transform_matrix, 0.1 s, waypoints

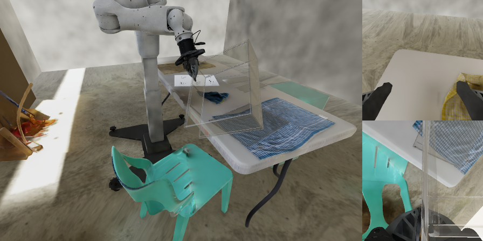R 78 -592 209, 6 -56 -82, 61 -63 48, 3. L 354 515 283, 81 20 -55, 25 -97 1, 82. Camera -218 -1270 471, 27 79 -55, 95 -32 0
right matrix: 0.787 0.614 0.062 0.078 0.535 -0.629 -0.564 -0.592 -0.308 0.477 -0.823 0.209; gripper: 0.003
left matrix: 0.534 0.252 0.807 0.354 0.150 -0.968 0.203 0.515 0.832 0.013 -0.555 0.283; gripper: 0.082

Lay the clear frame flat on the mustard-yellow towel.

right matrix: 0.678 0.730 0.078 0.132 0.587 -0.475 -0.655 -0.590 -0.441 0.490 -0.752 0.209; gripper: 0.000
left matrix: 0.538 0.268 0.799 0.323 0.159 -0.963 0.216 0.546 0.828 0.012 -0.561 0.293
